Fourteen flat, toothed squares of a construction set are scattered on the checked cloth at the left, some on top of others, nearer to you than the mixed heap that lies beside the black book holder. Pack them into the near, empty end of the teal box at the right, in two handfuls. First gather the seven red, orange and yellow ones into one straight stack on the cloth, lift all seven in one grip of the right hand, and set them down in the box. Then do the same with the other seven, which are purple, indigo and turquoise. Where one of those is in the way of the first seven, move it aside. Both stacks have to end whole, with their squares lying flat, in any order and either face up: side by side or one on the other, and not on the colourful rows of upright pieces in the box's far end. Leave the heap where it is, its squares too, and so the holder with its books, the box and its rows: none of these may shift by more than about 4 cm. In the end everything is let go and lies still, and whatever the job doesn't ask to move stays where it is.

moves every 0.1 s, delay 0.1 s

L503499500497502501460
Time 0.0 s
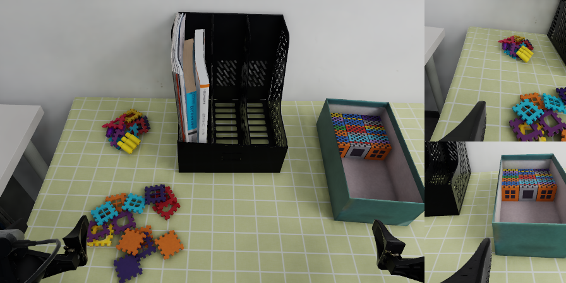C550 R580621305498536593600504500100 L435622307504537593599489500100

L507498500493505502460
L510497499490507502471
L511493500490508502491
L514492500488510504500
L516492501485511505500
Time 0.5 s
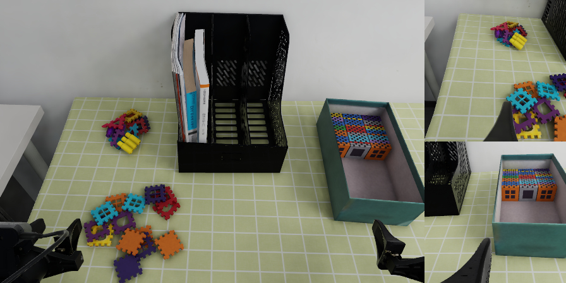C550 R580621305498536593600504500100 L438623306509548587599491494057

L518492503483512506500
L519493504483513507500
L520494505484513507500
L519495505484513507500
L519497506484513509500
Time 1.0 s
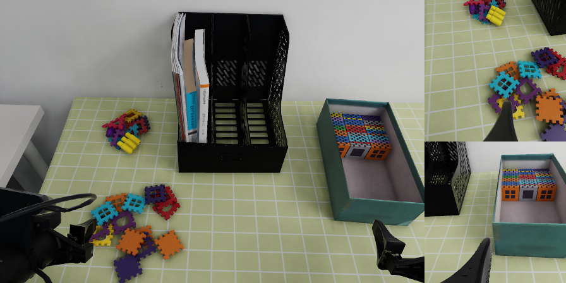C550 R580621305498536593600504500100 L445621306518567572598496480057

L521498506484513509500
L523500507484514509500
L523501508484513510500
L524503508484514511500
L525505507485514511500
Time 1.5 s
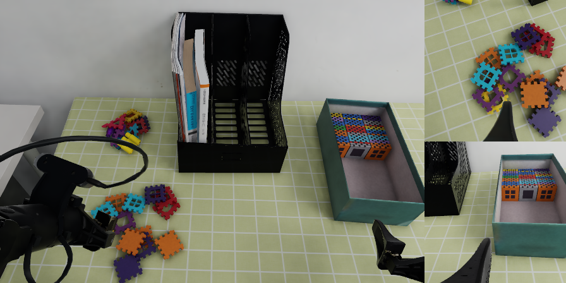C550 R580621305498536593600504500100 L453621308520584550593501463057

L525508507485514512500
L526510506486514512500
L527512506486515513500
L527514505486515514500
L528516503487515514500
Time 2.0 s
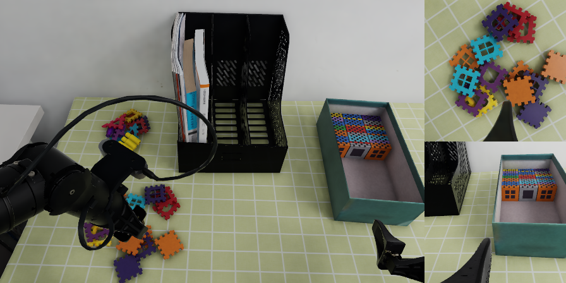C550 R580621305498536593600504500100 L465627311510597523582505443057

L528518502487515514500
L527520500488514514500
L525519499489513514500
L519515498492510511500
L514512498493509509500
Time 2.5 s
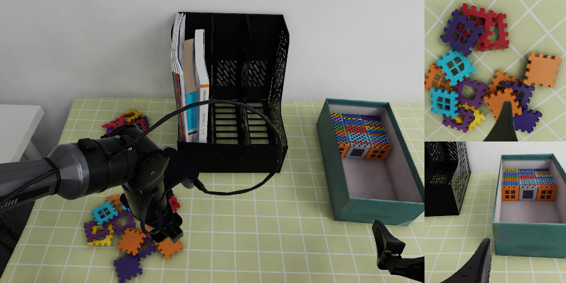C550 R580621305498536593600504500100 L476635311494600505568508427057

L512510498495507507500
L511509498496507507500
L510508498496506506500
L508506499497505505500
L506504499498504504500
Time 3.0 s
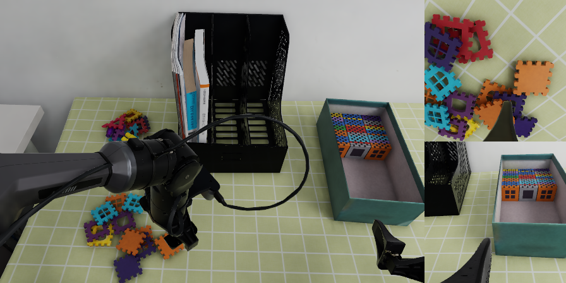C550 R580621305498536593600504500100 L480640310485599499561508421057

L503504500499503503500
L502505500
L501507501
L502506501
L502504501
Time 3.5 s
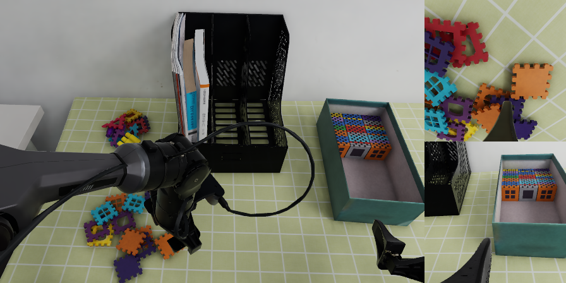C550 R580621305498536593600504500100 L481643310482598497559508420057

L502502501
hold
hold
hold
hold
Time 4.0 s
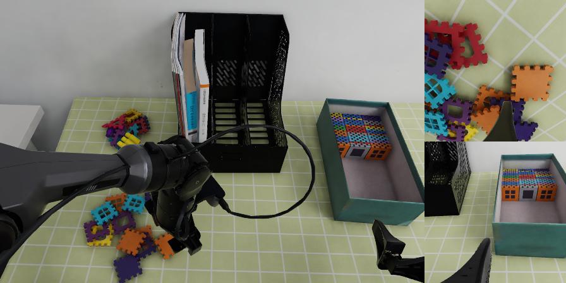C550 R580621305498536593600504500100 L481643310482598497558508419057

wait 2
L499511501502500502500
L499522501504501505500
L497527501504500504500
L495527501502499503500
L496519501
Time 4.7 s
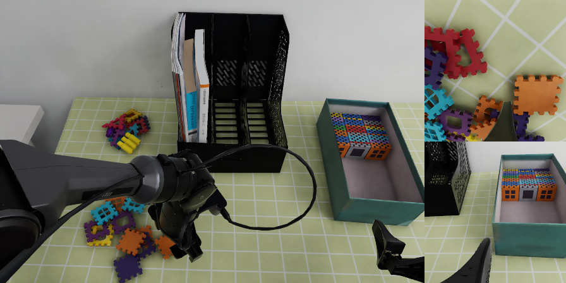C550 R580621305498536593600504500100 L481650310478597501556514418057

L497513501
L498506500
L498503500
L498502500
L497501500
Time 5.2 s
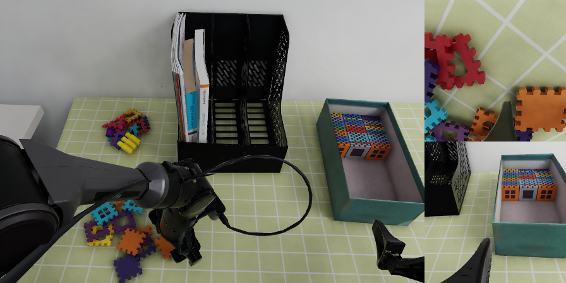C550 R580621305498536593600504500100 L480654310477597501556514418057

L497501499
L498501499
L498501500500499500479
L499500500501500500479
L499500500500500500489
L499500500500500500489
L499500500500500500489
L500487500
L500475500
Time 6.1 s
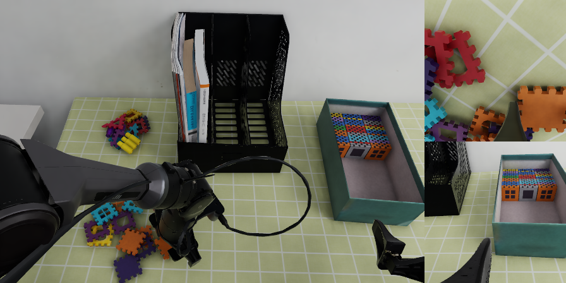C550 R580621305498536593600504500100 L480654310477597501557514419047

L506471505499508498490
L512472509497516496490
L518479513496521494490
L522485515495523493490
L524490516495523493490
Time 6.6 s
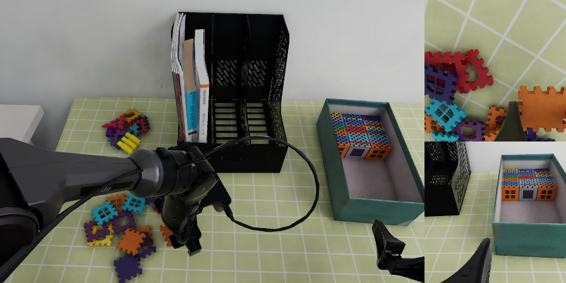C550 R580621305498536593600504500100 L483647313480598503545512412047

L524494516494523494490
L523498515494522495490
L521500513495520495490
L517500509495516496490
L514502507496513496490
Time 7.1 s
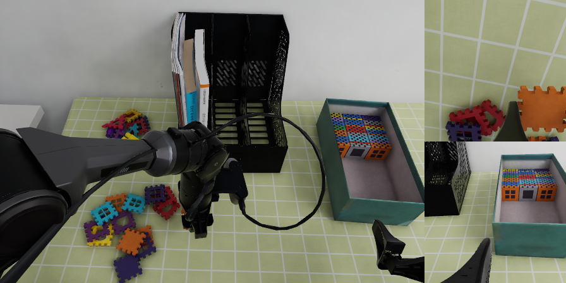C550 R580621305498536593600504500100 L492646321490599502514504401047

L512503506496511496490
L510503504497510497490
L510503505497509496490
L508501504498506497490
L506502503498503497490
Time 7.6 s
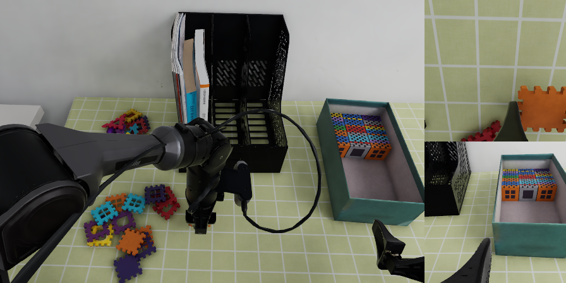C550 R580621305498536593600504500100 L495648322493600499499499400047

L505504502
L505505501
L505503501
L504501500
L503500499
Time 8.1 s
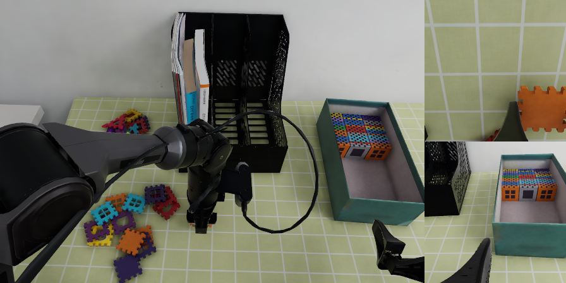C550 R580621305498536593600504500100 L496649323494600499497499400047

L503500499
L503500499
L502500500
L502499500
hold
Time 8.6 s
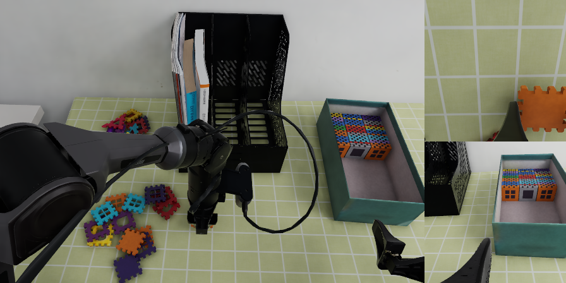C550 R580621305498536593600504500100 L496650323495600498497498400047

hold
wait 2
L500507500502501500490
L499514499503501501490
L499517499
L498517498
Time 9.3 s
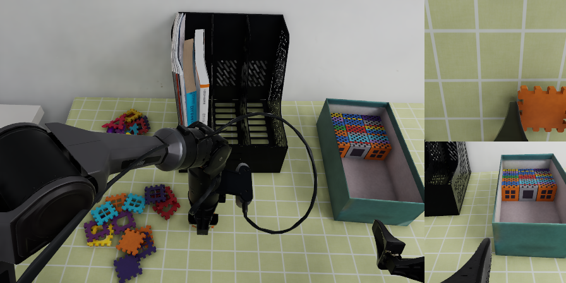C550 R580621305498536593600504500100 L497652323496600499498499400047

L498512498
L498508498
L498504498500501501514
L498503498
L498503498
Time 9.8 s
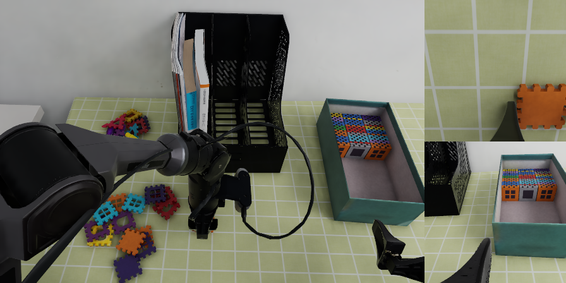C550 R580621305498536593600504500100 L496655323496600499498499400054

L498502498500501502491
L498502498500501501491
L499501498500501501495
hold
hold
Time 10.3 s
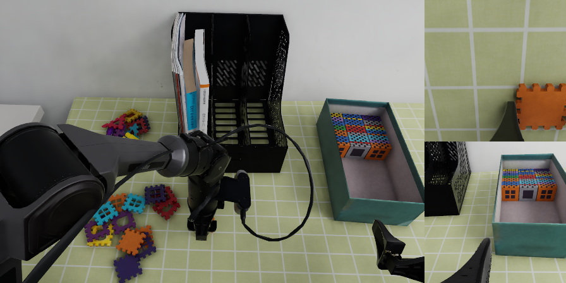C550 R580621305498536593600504500100 L496656323495600499497499400050

hold
L500489500500500500506
L500478500500500500506
L494467499500503499500
L488459497500505498500
